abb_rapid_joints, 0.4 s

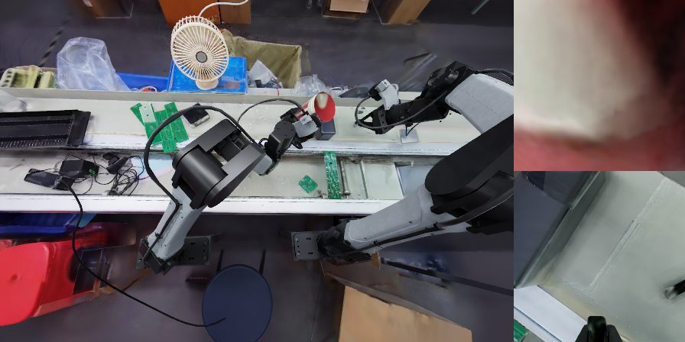R joints -33 110 85 -54 -28 -61, 378 -379 98, 39 31 -86, 53 -85 -7, 8. L joints -47 138 70 63 -6 25, 424 -200 69, 75 -65 -8, -62 -66 -43, 73. Camera 63 -1 559, 31 -4 -95, -4 -100 3
T_ROB_R: MoveAbsJ [-33.1,110.4,84.9,-54.2,-28.4,-61.0], vmax, fine, tool0;
T_ROB_R: g_MoveTo 8.1;
T_ROB_L: MoveAbsJ [-47.4,138.3,69.9,63.4,-6.3,24.9], vmax, fine, tool0;
T_ROB_L: g_MoveTo 72.9;

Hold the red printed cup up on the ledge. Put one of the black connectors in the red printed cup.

T_ROB_R: MoveAbsJ [-30.8,101.3,79.4,-59.8,-40.2,-67.3], vmax, fine, tool0;
T_ROB_R: g_MoveTo 0.0;
T_ROB_L: MoveAbsJ [-48.5,135.0,68.0,64.0,-10.4,38.9], vmax, fine, tool0;
T_ROB_L: g_MoveTo 60.5;
